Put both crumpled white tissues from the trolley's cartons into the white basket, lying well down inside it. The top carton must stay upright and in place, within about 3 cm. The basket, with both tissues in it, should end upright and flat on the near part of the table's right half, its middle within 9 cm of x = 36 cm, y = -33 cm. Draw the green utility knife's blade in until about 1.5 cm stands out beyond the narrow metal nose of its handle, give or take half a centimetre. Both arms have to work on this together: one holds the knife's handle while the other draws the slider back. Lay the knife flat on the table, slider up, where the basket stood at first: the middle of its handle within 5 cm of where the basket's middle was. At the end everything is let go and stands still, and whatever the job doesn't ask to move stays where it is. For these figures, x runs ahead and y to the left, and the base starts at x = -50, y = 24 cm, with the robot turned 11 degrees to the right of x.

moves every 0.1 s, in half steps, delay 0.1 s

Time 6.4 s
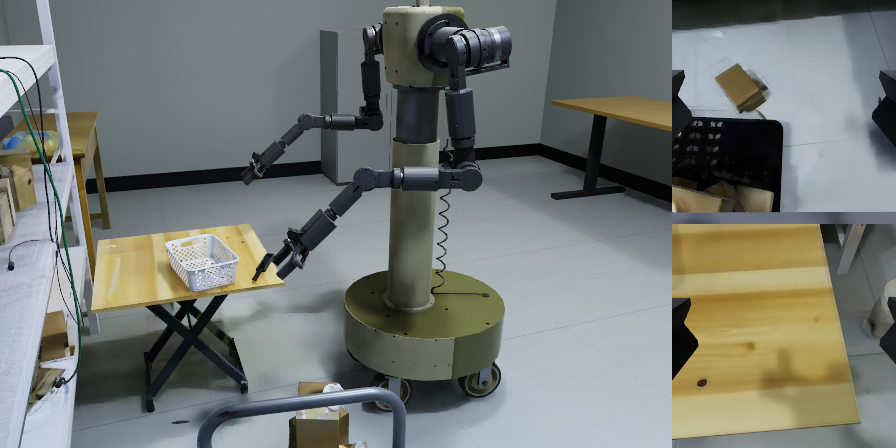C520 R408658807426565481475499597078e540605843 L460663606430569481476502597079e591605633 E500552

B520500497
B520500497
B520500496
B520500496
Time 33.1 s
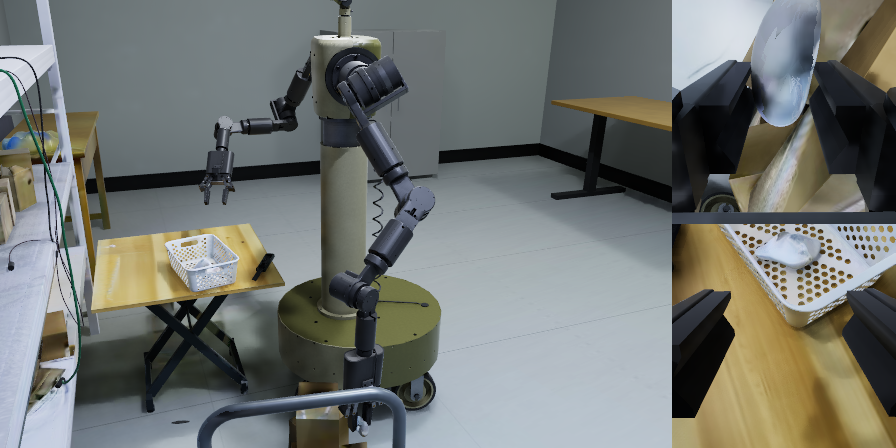C520 R394663755498571429400501503051e454607855 L518735544496600506414500450027e554606586 E500552

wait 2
L502486500
L502470498
L509440493
L514416490
L504398501498508500490
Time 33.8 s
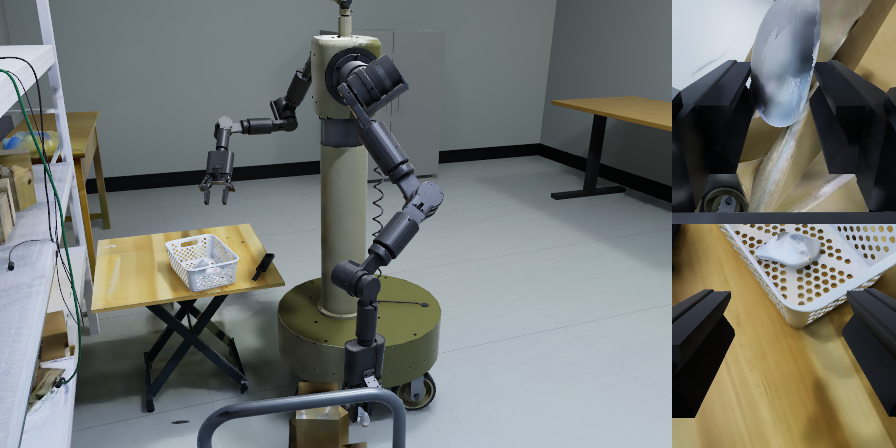C520 R394663755498571429400501503051e454607855 L519725543496600506413500450027e559603586 E500552

L488388512498516500490
L456412540498532500490
L424440560496546501490
L408462571495550503490e486512498
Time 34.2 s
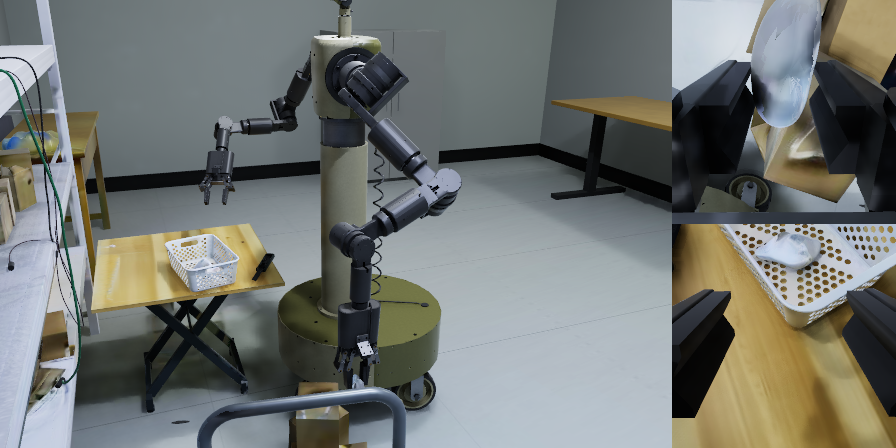C520 R394663755498571429400501503051e453607855 L513705548497600504406499465027e568596585 E500552

L404474571495550503490e472520496
L400478574495550505490
L402478574495550505490
L402476572495552503490
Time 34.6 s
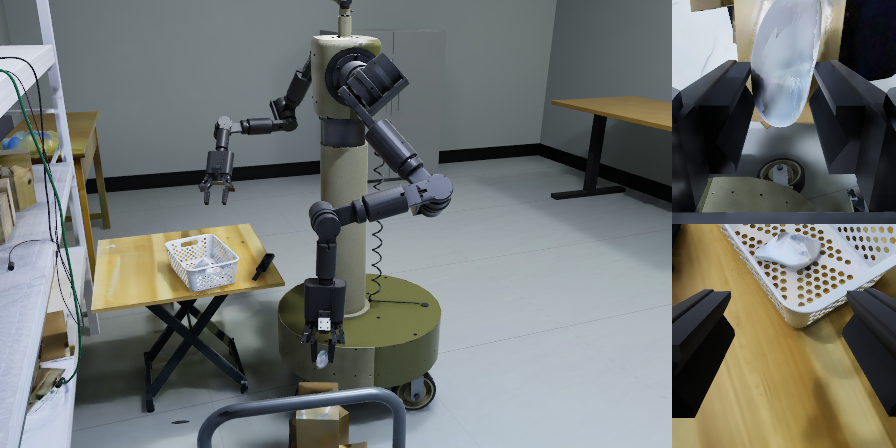C520 R394663755498571429400501503051e453607855 L490699566495600503400495506027e560600583 E500552

L400476572495552503490
L400476574495552505490e421560525
L400476576495552505490e402626629
L398474584495548505490
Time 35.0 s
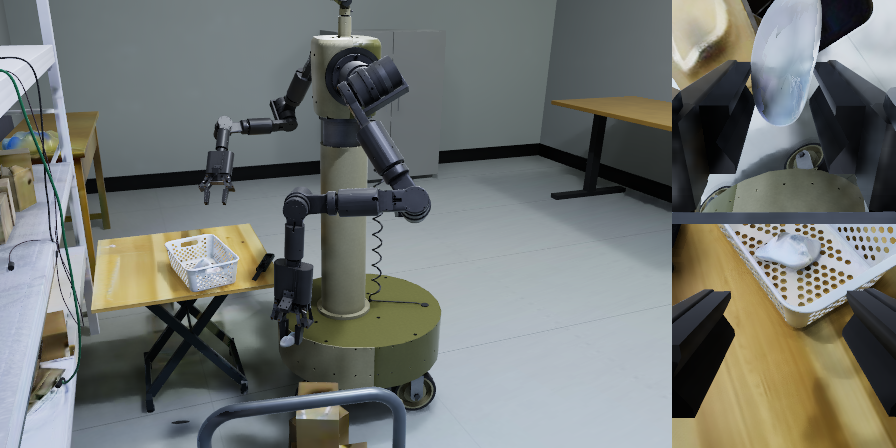C520 R394663755498571429400501503051e453607855 L473695578494600501409494541027e547607584 E500552

L400472586497546506490
L404472587497550506490e407538567
L408472585495554507490e417522544
L409472592495552507490
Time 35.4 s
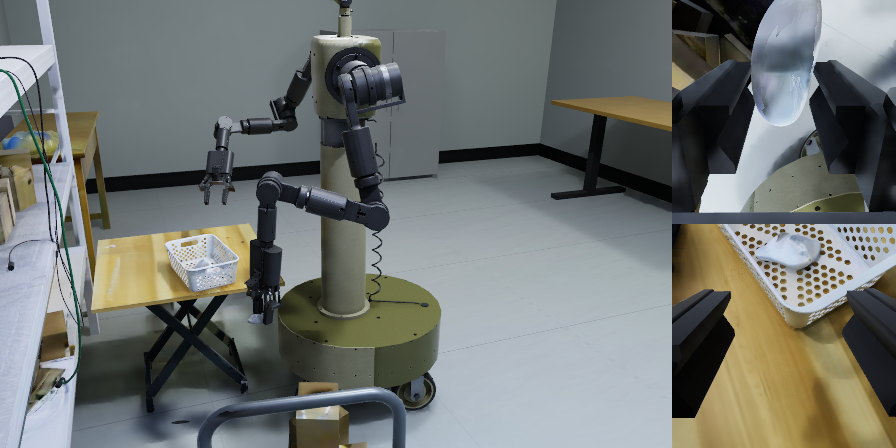C520 R394663755498571429400501503051e453607855 L453690597491600502431493572027e527623605 E500552

L416474589495554507490
L417472593495554507490
L421472595495554507490
L425472598495556507490
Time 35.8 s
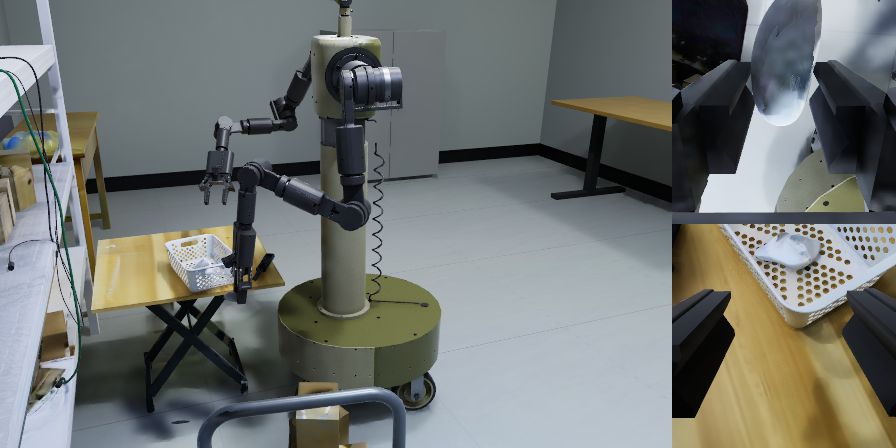C520 R394663755498571429400501503051e453607855 L435685616487599502465493593027e512623607 E500552

L428472600497556510490e428492524
L430472603497556510490e429490528
L434472605497556510490
L433472607497554510490
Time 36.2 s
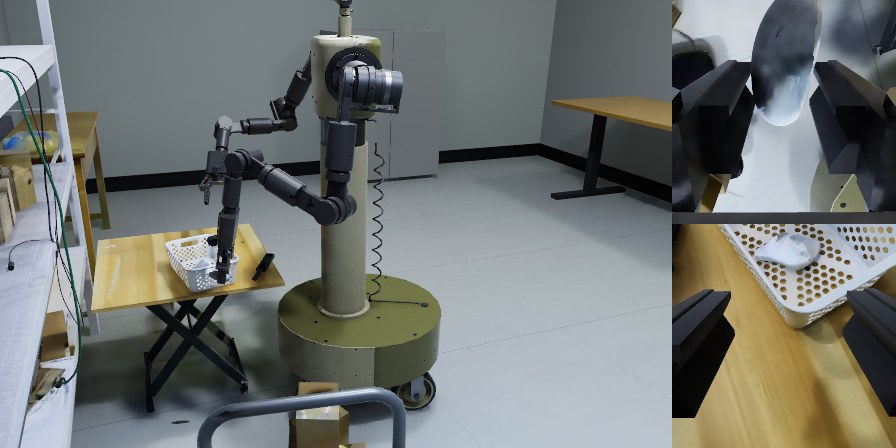C520 R394663755498571429400501503051e453607855 L419679639482598506512496599027e495620612 E500552

L435474608497552508490
L439480610497544508490
L440486614497534506490
L446496617497522504490
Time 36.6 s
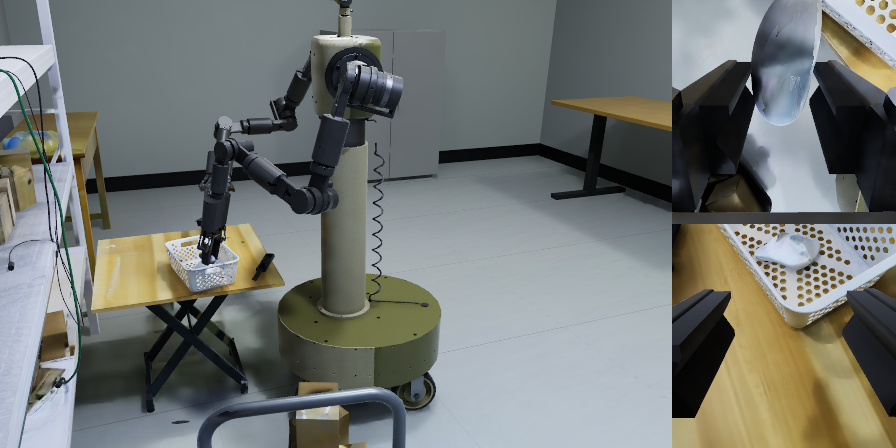C520 R394663755498571429400501503051e453607855 L406676662481598510543500590027e480615621 E500552

L450500620499512504490
L459504609502506502490
L467506598
L477504569e464470535
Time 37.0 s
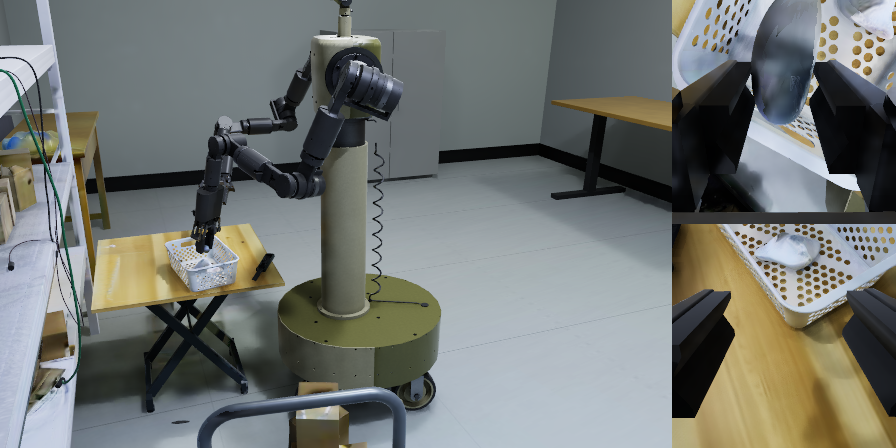C520 R394663755498571429400501503051e453607855 L397678685480597512548499588027e471609633 E500552

L485502546e469474516
L493502519
hold
hold
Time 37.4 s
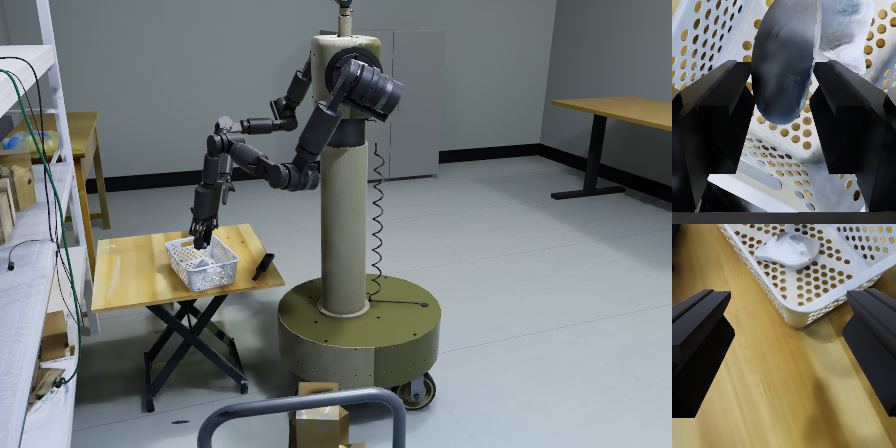C520 R394663755498571429400501503051e454607855 L395678690480597511549500587027e467606637 E500552

hold
L500510500
L500522500
L500544500
L500562500
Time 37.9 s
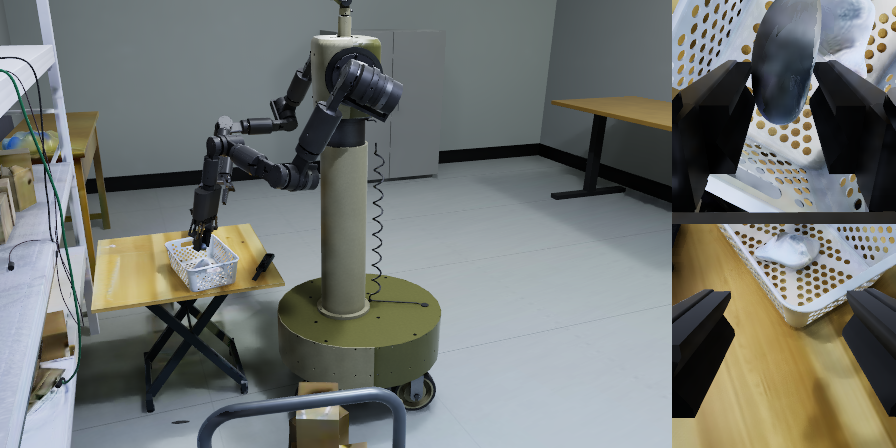C520 R394663755498571429400501503051e454607855 L394682691479597512549500587027e467606637 E500552

L502572500
L500576500e501500504
L500574500e499498506
L500568498
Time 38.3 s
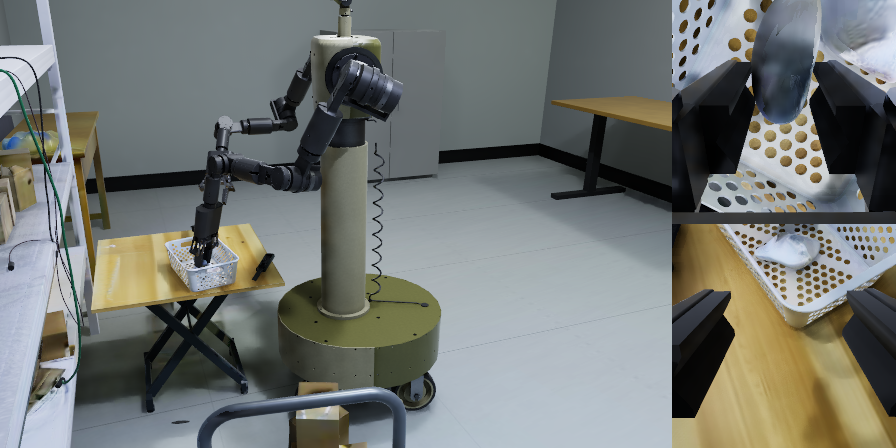C520 R394663755498571429400501503051e454607855 L394698690479597511549500587027e468607639 E500552

L500550498
L500532500
L500514500498500500516
L500504500498500500516
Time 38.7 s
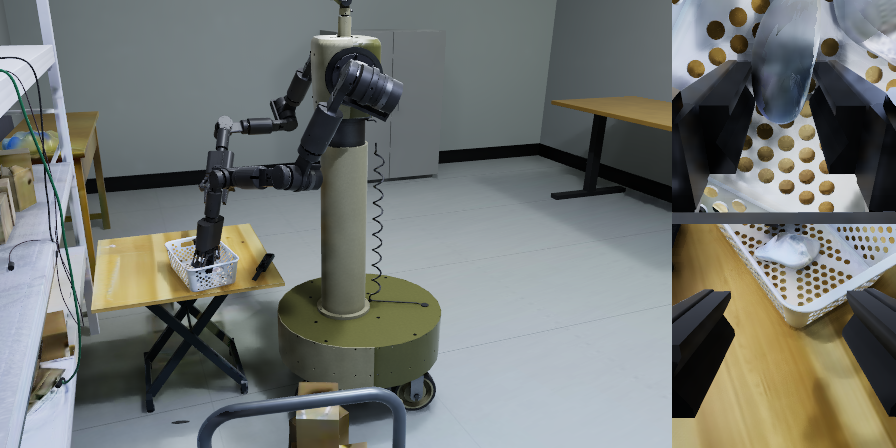C520 R394663755498571429400501503051e454607855 L395705691480597511549500587028e468607640 E500552

L500500502500500500514
hold
hold
hold
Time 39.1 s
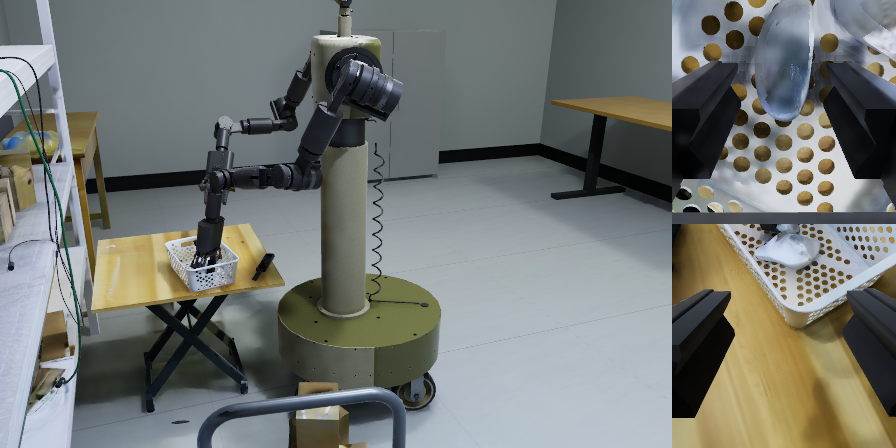C520 R394663755498571429400501503051e454607855 L395706691480597511549500587041e468607640 E500552

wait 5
L500484500
L500466500
L500436500
L500414498
R501500492504494503500 L500400498
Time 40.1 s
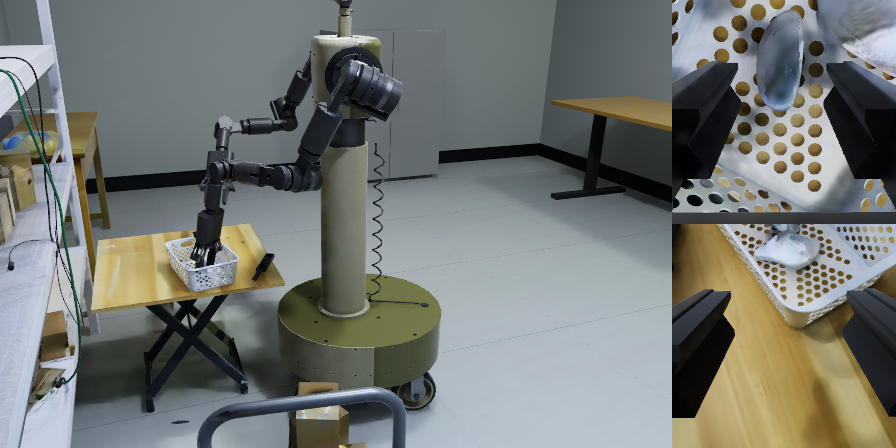C520 R394663755498571429400501503051e453607854 L395694691480597511549500587041e468607638 E500552

R503502482509490505500 L503394494
R504506462516478513500 L519406466
R506510446524468518500 L534422436
R510510433529462520500 L550462406500502502500
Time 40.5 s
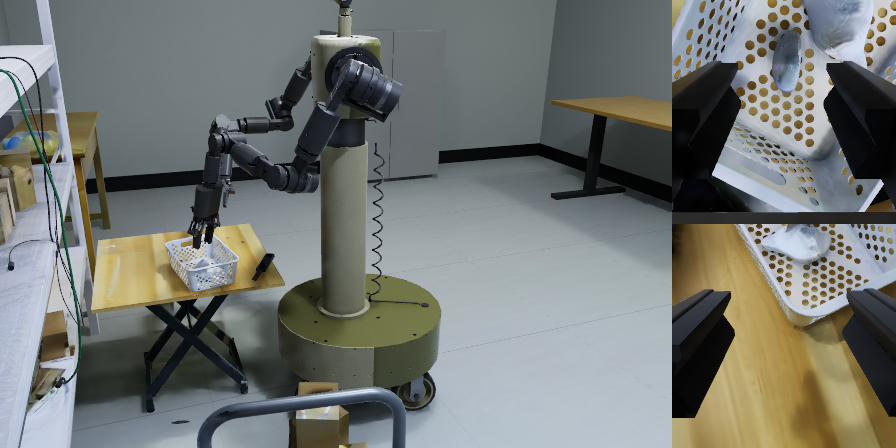C520 R395665750501577436400495492051e448606849 L396675688479597511550501587041e468607632 E500552

R511510427531456523500 L560496391502502502500
R508508432529458522494 L561526385508508511484
R507506436525464520494 L554536391513514520484
R505504454518474515495 L549550400517516525472
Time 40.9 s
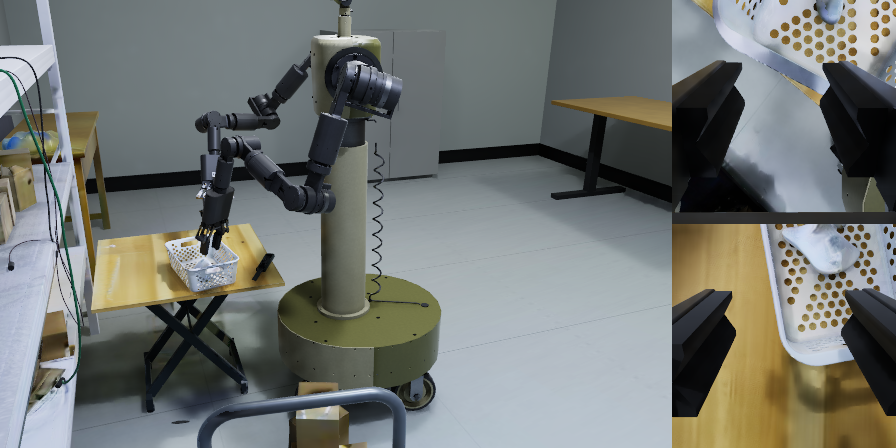C520 R397668736505589455409485461047e437601831 L407674666473595517554500584029e483614610 E500552

R504502470511484510500 L538552417520518527487
R502502488505492505500 L531542438516514518483
R501500494 L522528459510508512500
L511512483505504507500e537496481
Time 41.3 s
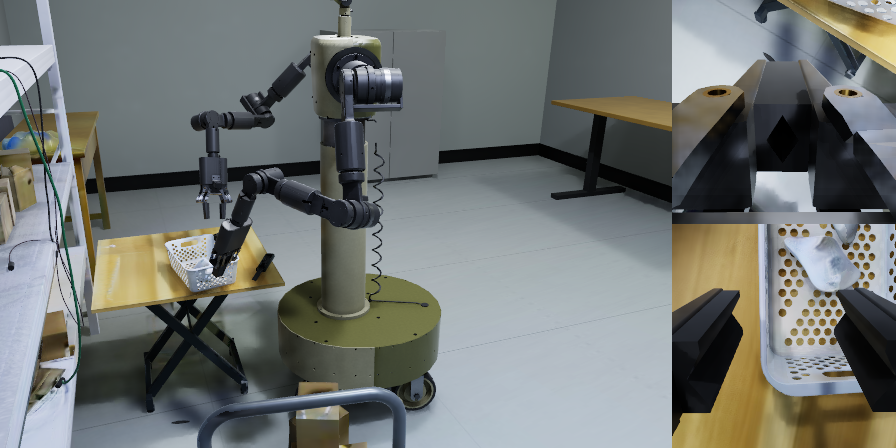C520 R398669730504592462415483450044e433598821 L415684650461587531563500578000e509615588 E500552

L505502497
hold
hold
hold
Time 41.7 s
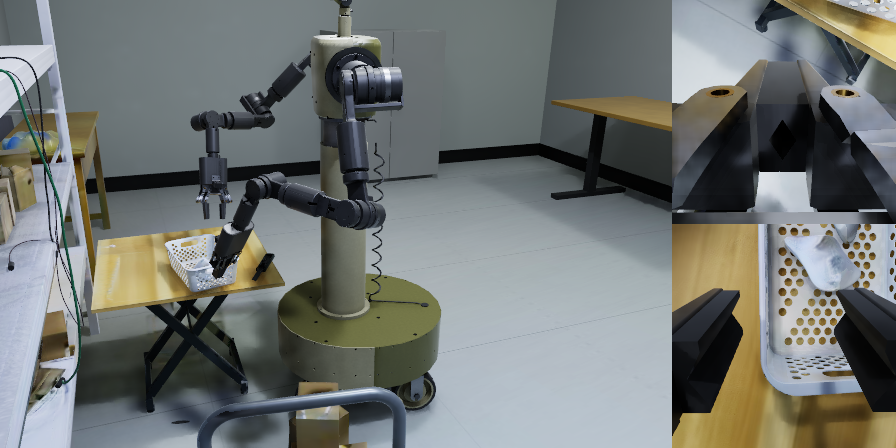C520 R398669730504592462415483450044e434598820 L415684648459585533564501577000e512614586 E500552

hold
R505508493
R508516485
R519534470
R527550457500498500500
R536564449
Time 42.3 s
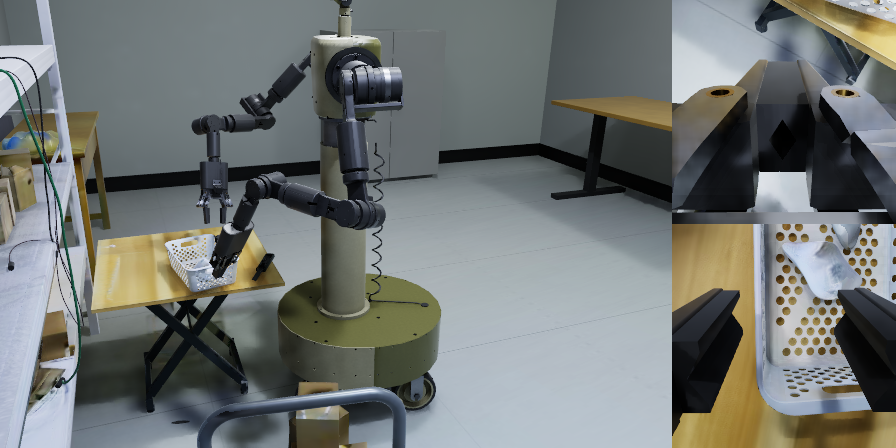C520 R400674726503593462415482450044e435599817 L415684648459585533564501577000e512614586 E500552

R536570447500496500500
R529566458
R519558470
R511544483
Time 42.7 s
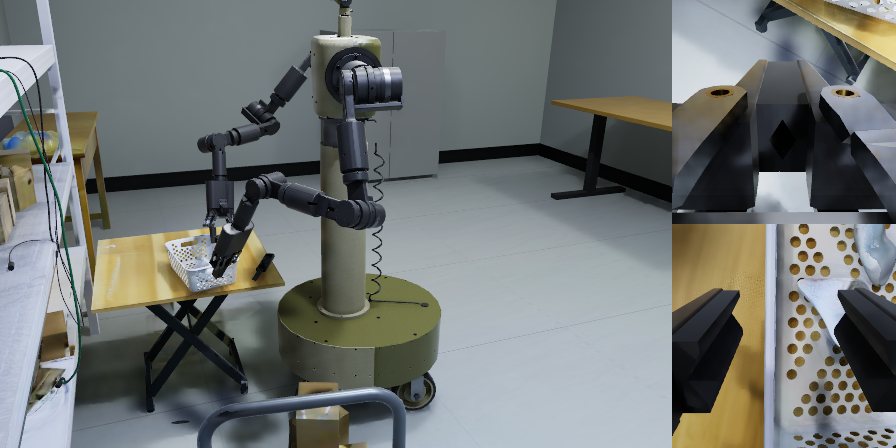C520 R406688717504593463417482448044e440602809 L415684648459585533564501577000e512614586 E500552

R508532487
R505516493500500498460
R502502498500500498460
R500498500500500500467
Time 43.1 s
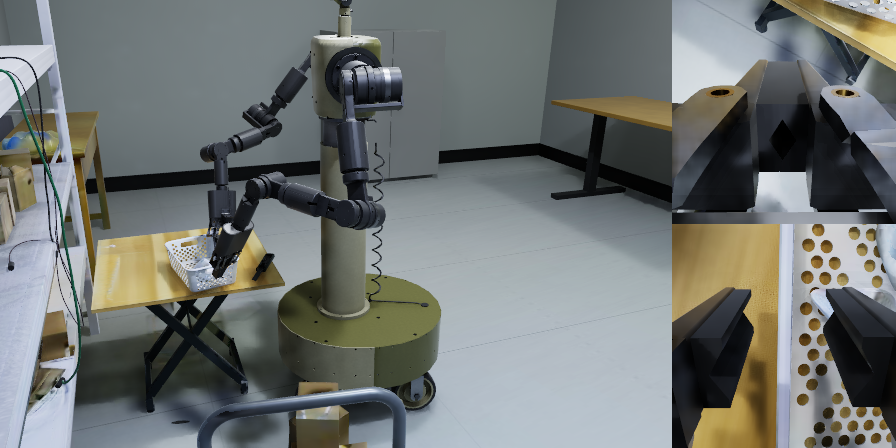C520 R407694715505593463417483447024e442603805 L415684648459585533564501577000e512614586 E500552

R500500500500500500486
R500500500500500500495
R500498500500500500495
R500500500500500500495
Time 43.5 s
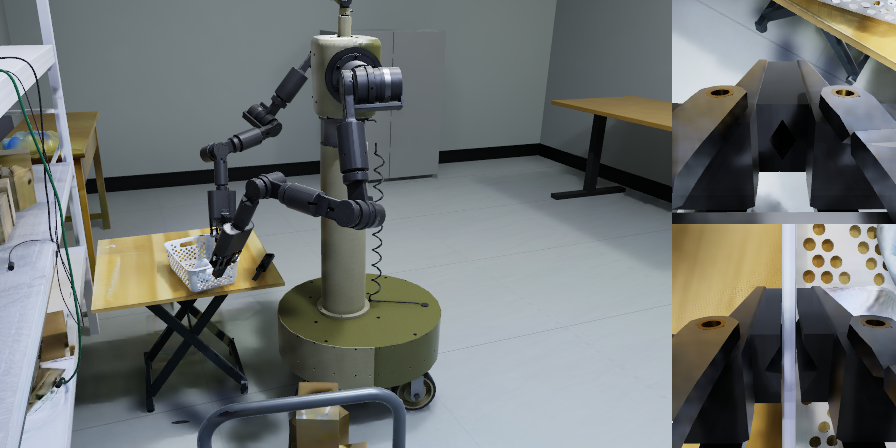C520 R407694715505593463417483447006e442603805 L415684648459585533564501577000e512614586 E500552

R500492500
R500484500
R500476500
R500472500
R500470498
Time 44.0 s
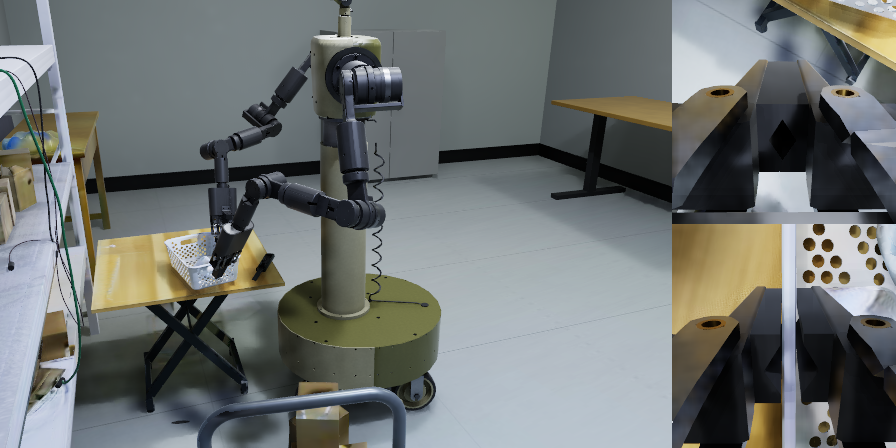C520 R408691715505593463417483447006e441603806 L415684648459585533564501577000e512614586 E500552

R500470500
R500474500
R500480500
R500490500
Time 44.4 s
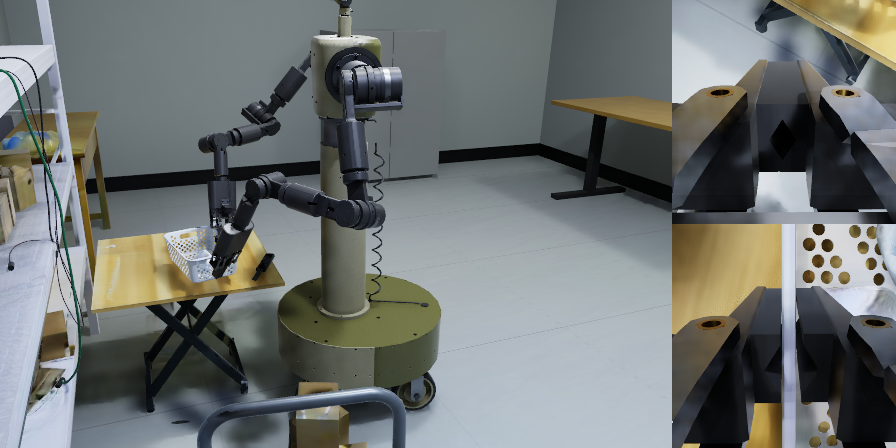C520 R408685714505593463417483447006e440602807 L415684648459585533564501577000e512614586 E500552

hold
hold
hold
R497498508500508500495
R496498516500516500495
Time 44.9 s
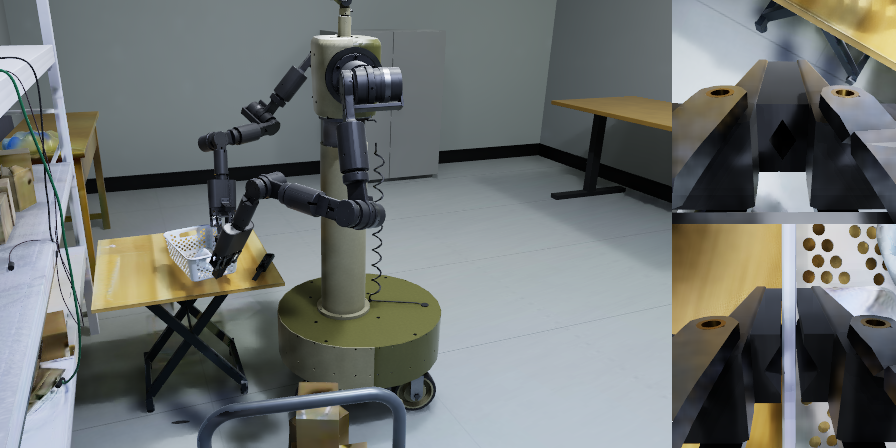C520 R408684714505593463416483448006e440602808 L415684648459585533564501577000e512614586 E500552

R493500531500528500495
R491502545500538500495
R487504557502548502495
R487504563502554502495
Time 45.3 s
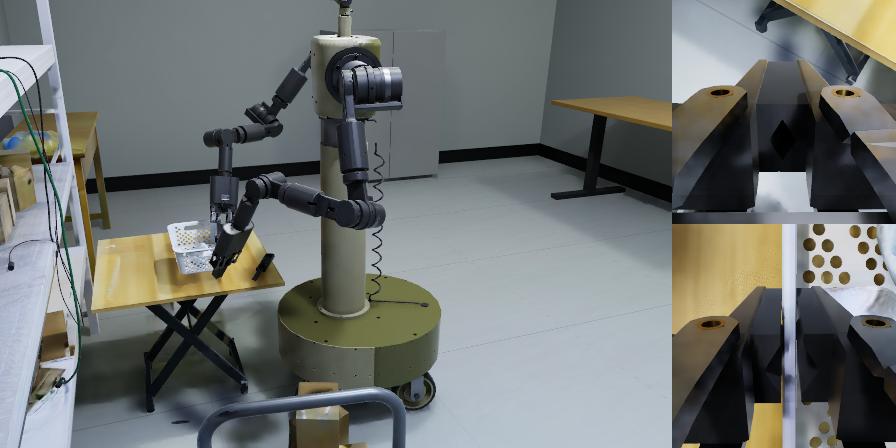C520 R405683721495593462406483471006e442606816 L415684648459585533564501577000e512614586 E500552

R486504567500554502495
R486504567500556500495
R486504567502556500495
R486502565502554500495
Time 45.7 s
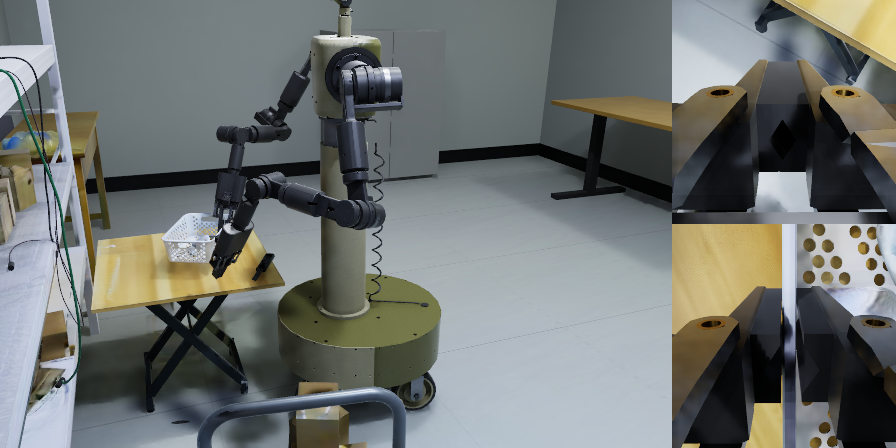C520 R403684735480593468402483512006e450612826 L415684648459585533564501577000e512614586 E500552

R486502565500554500495
R486502565500556502495
R488502565502556502495e545524497
R488502565502556500495
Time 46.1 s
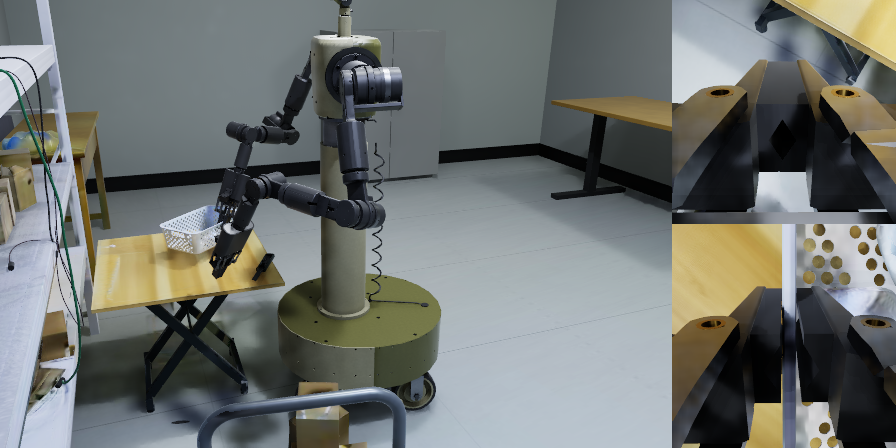C520 R399684751467593482419482556006e458617828 L415684648459585533564501577000e512614586 E500552

R489502563500556500495
R487502563500556500495
R489506559500554500495
R490508555500550500495
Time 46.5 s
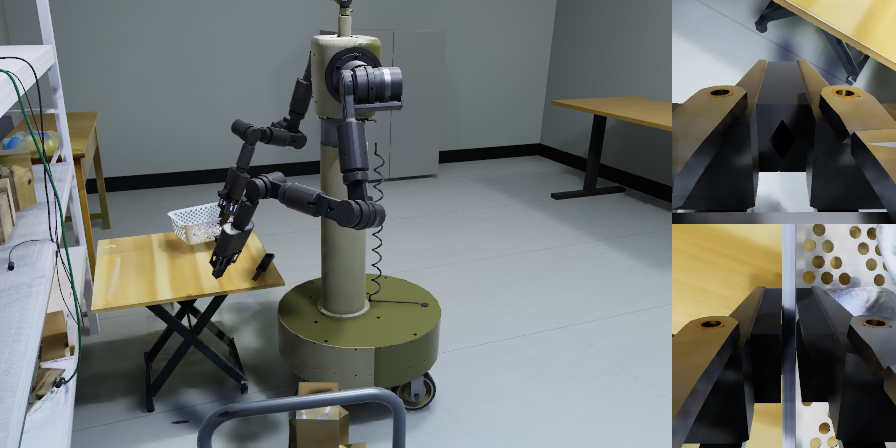C520 R397685762463593494445483582006e464620826 L415684648459585533564501577000e512614586 E500552

R494524540502534500495
R496538526502522500495
R498538512500510500495
R500534502
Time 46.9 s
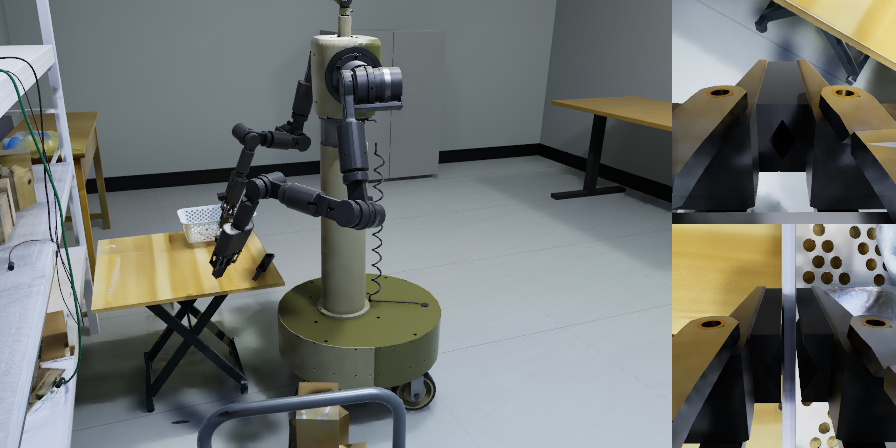C520 R395692770463593504466483592006e468621823 L415684648459585533564501577000e512614586 E500552

R500518500500500500527
R500504502500500500527
R500500500500500500524
R500500500500500500507
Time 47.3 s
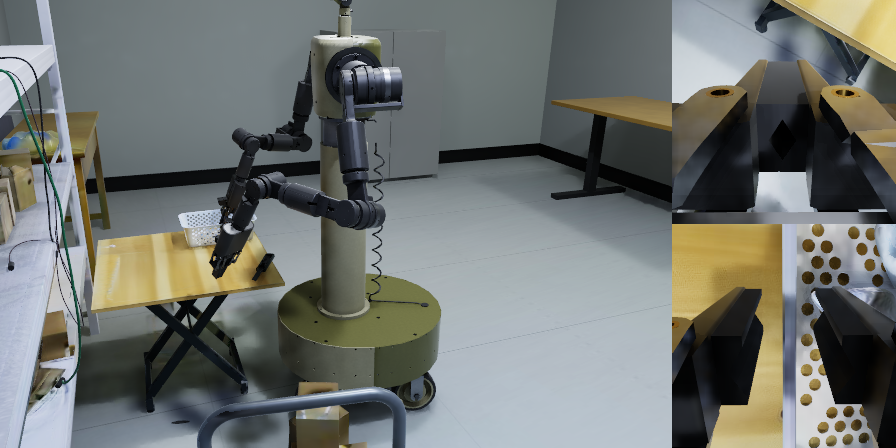C520 R395694770463593504466483592028e469622823 L415684648459585533564501577000e512614586 E500552

hold
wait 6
R500484500
R500470500
R500444500
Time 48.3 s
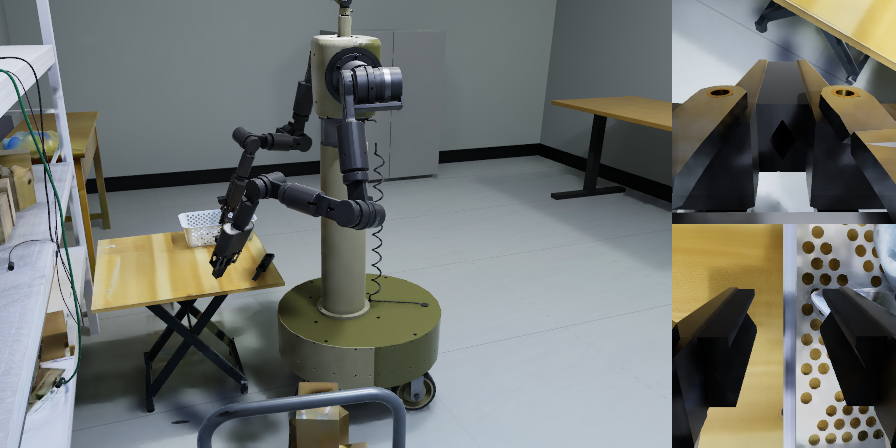C520 R396692770463593503466483592031e468621823 L415684648459585533564501577000e512614586 E500552

R502422500
R521424481494484501500
R544436462488468502500
R564470451483458504509
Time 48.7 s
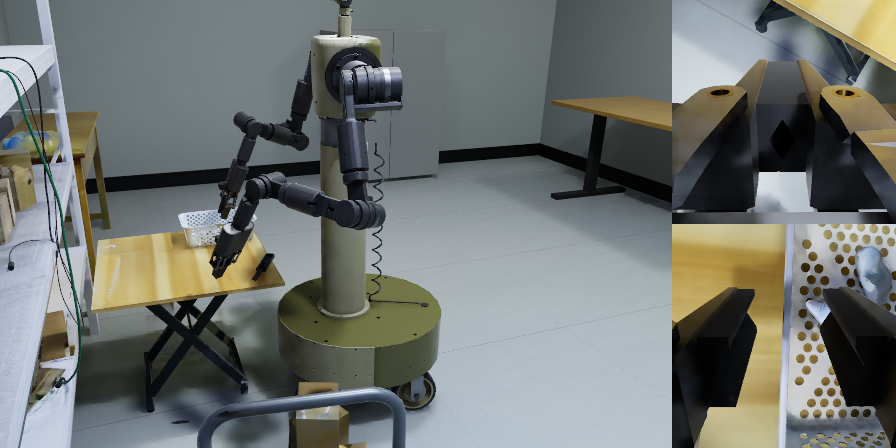C520 R399675765462592495456487589031e467621828 L415684648459585533564501577000e512614586 E500552

R575500445481452505509
R581512445481448503512e521492586
R579512445481448503508e510484584
R577512445481450505510
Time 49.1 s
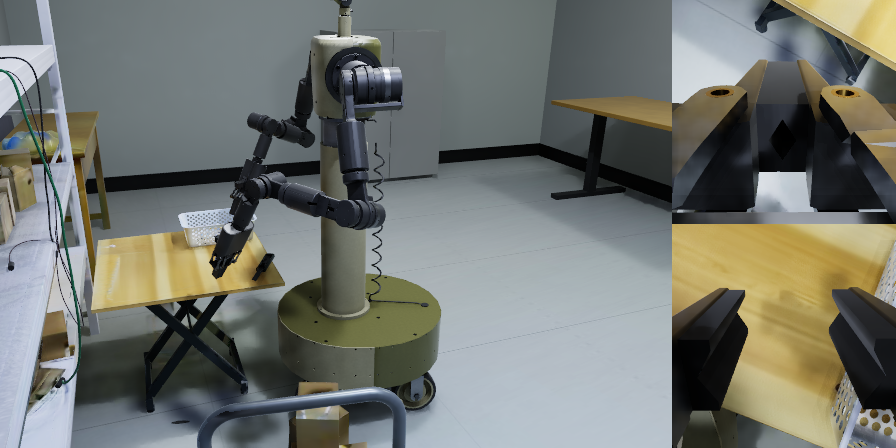C520 R415676753466588468426496567042e472620842 L415684648459585533564501577000e512614586 E500552

R577512443481450505507
R579512443481450503509
R579510443481450503507e481472548
R570508450484456502508e475474535
